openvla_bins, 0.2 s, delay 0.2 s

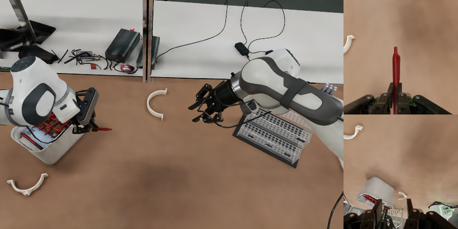R 77 -2 908, -72 45 53, 26 88 -40, 44. L -285 49 968, 29 53 80, -19 85 -49, 9. Camera 1097, 9 -57 -82

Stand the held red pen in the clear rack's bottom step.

117 132 130 119 128 137 129 152 130 127 125 132 115 0
